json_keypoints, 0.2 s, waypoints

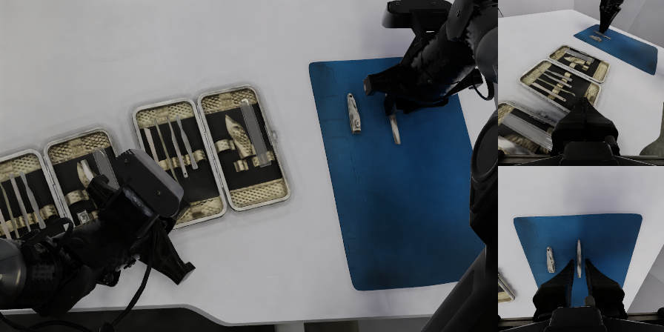R 381 -422 28, 1 0 -100, 9 -100 0, 19. L 243 -134 18, 46 -64 -61, -76 -64 11, 0. Camera 2 -13 851, 32 -23 -92, -6 -97 22
{"right": {"points": [379.5, -422.5, 148.0, 379.1, -403.0, 28.0, 382.5, -441.7, 28.0]}, "left": {"points": [187.8, -56.6, 91.5, 235.1, -140.2, 18.9, 250.2, -127.3, 16.6]}}

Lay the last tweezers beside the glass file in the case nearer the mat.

{"right": {"points": [377.3, -421.3, 130.0, 377.1, -401.8, 10.0, 380.2, -440.9, 10.0]}, "left": {"points": [186.9, -54.6, 87.6, 233.2, -136.5, 12.4, 248.2, -123.5, 10.1]}}
